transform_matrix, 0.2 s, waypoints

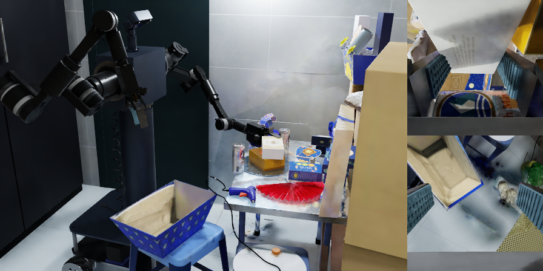R 293 -487 366, 28 -1 -96, 65 -74 19, 84. L 624 236 89, 82 -57 0, 0 0 -100, 47. Camera 942 -1678 822, -32 88 -34, 94 34 0
right matrix: 0.708 0.648 0.283 0.293 0.676 -0.737 -0.006 -0.487 0.204 0.195 -0.959 0.366; gripper: 0.084
left matrix: -0.569 0.000 0.823 0.624 -0.823 0.002 -0.569 0.236 -0.001 -1.000 -0.001 0.089; gripper: 0.047

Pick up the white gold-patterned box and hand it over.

right matrix: 0.707 0.648 0.284 0.293 0.677 -0.736 -0.006 -0.487 0.205 0.196 -0.959 0.366
left matrix: -0.567 0.002 0.824 0.625 -0.824 -0.002 -0.567 0.236 0.000 -1.000 0.003 0.102; gripper: 0.046
